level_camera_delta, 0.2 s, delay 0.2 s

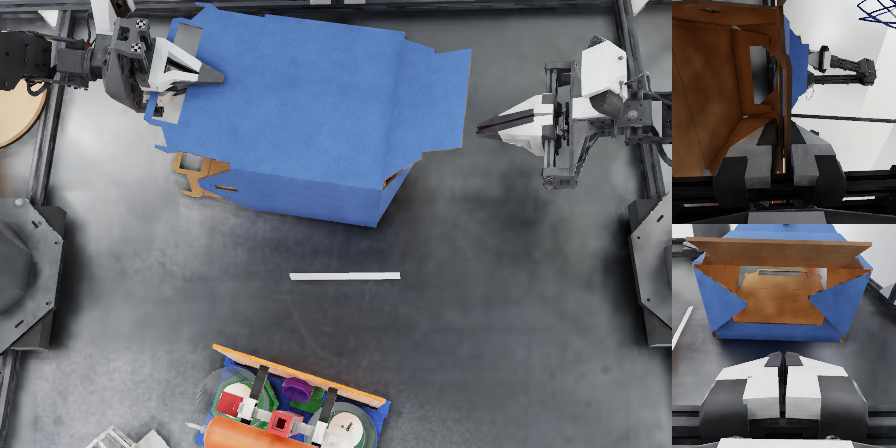R 173 691 343, -92 37 12, 13 0 99, 0. L -165 648 393, 99 14 -7, 14 -99 -1, 2. Camera 781, -2 95 30, 100 2 0

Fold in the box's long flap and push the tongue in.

R503504487499501497500 L500500500500500500498
